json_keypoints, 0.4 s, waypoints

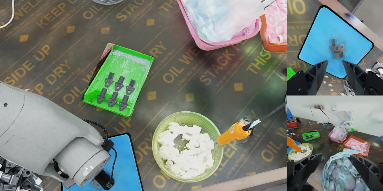R 257 -508 298, 71 40 -58, 51 -86 3, 79. L 199 106 54, 2 6 -100, -64 77 3, 40. Camera 92 -20 824, 37 -3 -93, -9 -100 0
{"right": {"points": [171.8, -556.2, 366.8, 232.0, -465.4, 296.2, 282.4, -550.3, 299.1]}, "left": {"points": [196.4, 99.4, 173.7, 179.5, 129.3, 54.9, 218.0, 83.5, 52.9]}}

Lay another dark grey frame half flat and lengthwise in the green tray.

{"left": {"points": [190.2, 100.0, 169.7, 172.2, 129.5, 51.1, 210.2, 84.7, 48.7]}}
